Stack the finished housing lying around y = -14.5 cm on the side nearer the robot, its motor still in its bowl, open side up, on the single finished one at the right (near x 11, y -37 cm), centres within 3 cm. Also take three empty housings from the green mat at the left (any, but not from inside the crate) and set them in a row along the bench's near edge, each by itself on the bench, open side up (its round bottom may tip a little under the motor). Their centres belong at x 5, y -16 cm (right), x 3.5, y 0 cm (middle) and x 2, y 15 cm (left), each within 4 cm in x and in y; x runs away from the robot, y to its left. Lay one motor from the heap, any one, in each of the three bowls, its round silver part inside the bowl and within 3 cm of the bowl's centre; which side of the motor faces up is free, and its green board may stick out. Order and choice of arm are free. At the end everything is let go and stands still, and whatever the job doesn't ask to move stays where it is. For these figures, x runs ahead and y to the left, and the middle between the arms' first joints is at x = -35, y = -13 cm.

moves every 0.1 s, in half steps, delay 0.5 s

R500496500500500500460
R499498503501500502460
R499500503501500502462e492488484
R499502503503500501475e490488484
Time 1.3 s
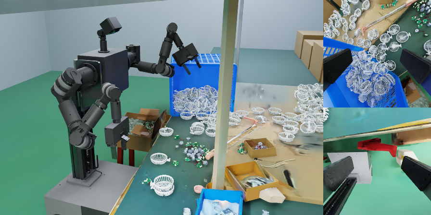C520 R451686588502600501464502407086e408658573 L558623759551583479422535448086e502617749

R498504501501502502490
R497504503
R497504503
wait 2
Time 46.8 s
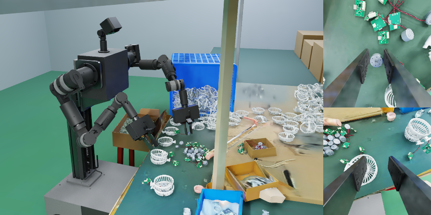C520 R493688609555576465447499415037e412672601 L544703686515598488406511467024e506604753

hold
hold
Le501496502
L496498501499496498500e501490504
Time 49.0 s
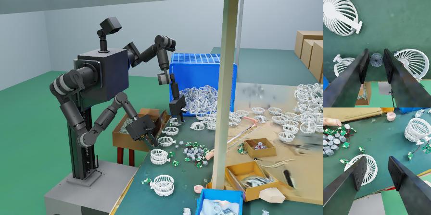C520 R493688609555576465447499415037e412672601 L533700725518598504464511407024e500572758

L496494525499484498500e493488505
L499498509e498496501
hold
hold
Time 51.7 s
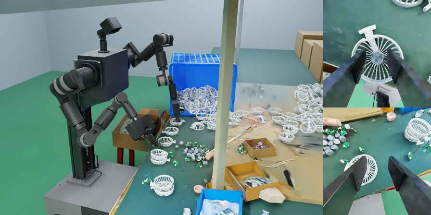C520 R493688609555576465447499415037e412672601 L530708749517598511507510401035e498570757

L502472499
L502474499e505484526
L500486500e506492517
hold
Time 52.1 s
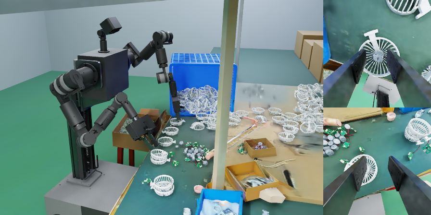C520 R493688609555576465447499415037e412672601 L530703749517598512507511401035e498566760

hold
hold
hold
L507480495499502498500e495488510
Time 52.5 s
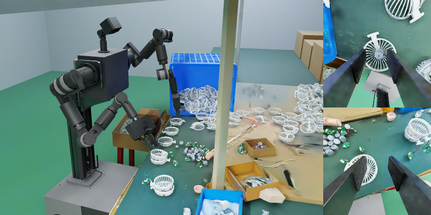C520 R493688609555576465447499415037e412672601 L530698749517598512507510401035e498563764

L519430487500502489500e475458526
L530372478502502476500e449430540
L537340478503504467500e430420549
L532346484502504465500e430430547
L520396491501502474500e450456533
L508458497500502489500e479484514
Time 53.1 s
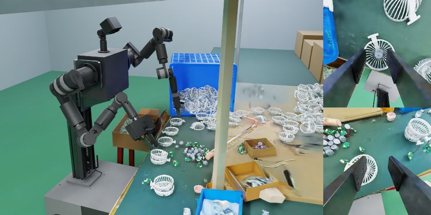C520 R493688609555576465447499415037e412672601 L531694748519598512507510401035e496560766

L503492501
L500500500
L500500500
hold
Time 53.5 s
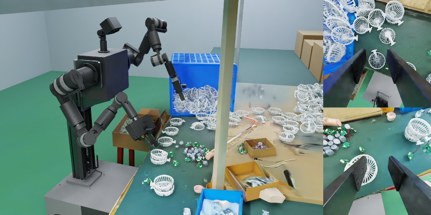C520 R493688609555576465447499415037e412672601 L538665745540591512507510401035e485546774

R510502511500496500500e506496500
R535508543501484502500e527488503
R562516582500470506500e549478506
R579522612501462508500e568466511
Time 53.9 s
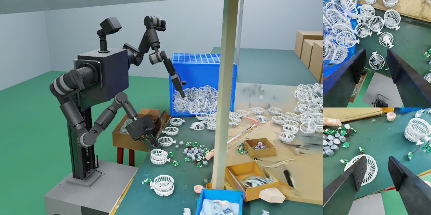C520 R493688609555576465447499415037e413672601 L538662744542590512507510401035e483545776

R583526629502458510500e579454514
R580528633502456512500e584444514
R572528623502460512500e581436517
R563524603502468512500e575432519
R555516580502478510500e565432521
